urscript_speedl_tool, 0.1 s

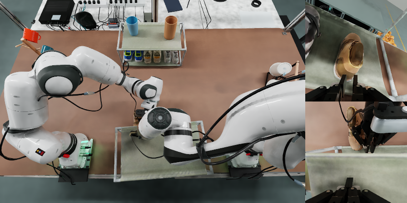R -72 729 81, -26 97 -3, 96 26 5, 0. L -59 886 127, -22 57 -79, -90 -44 -7, 16. Camera 932, -1 94 35, 100 1 0

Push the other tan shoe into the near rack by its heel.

speedl(in_tool([0.000, 0.000, 0.000, 0.00, 0.00, 0.00]), a=5) # right
rq_move(255) # right
speedl(in_tool([-0.121, -0.003, -0.155, 0.00, 0.00, 0.00]), a=5) # left
rq_move(209) # left
